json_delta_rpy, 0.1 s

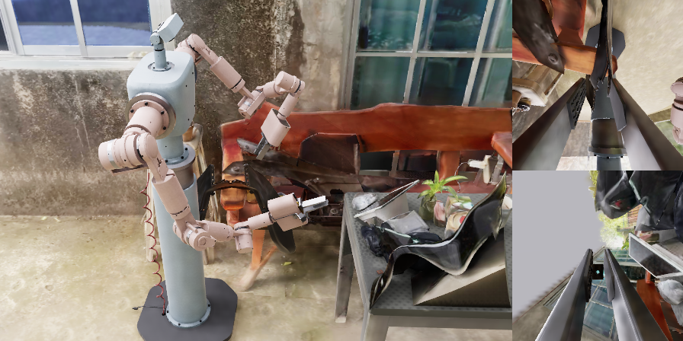R 583 -150 157, 90 3 42, 41 21 -89, 13. L 320 173 132, -47 -18 -87, 36 -93 0, 30. Camera 504 -1619 1283, -9 82 -56, 99 11 0

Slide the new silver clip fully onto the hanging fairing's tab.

{"right": {"position": {"x": -0.1, "y": -0.4, "z": -0.2}, "grip": 0.12}}
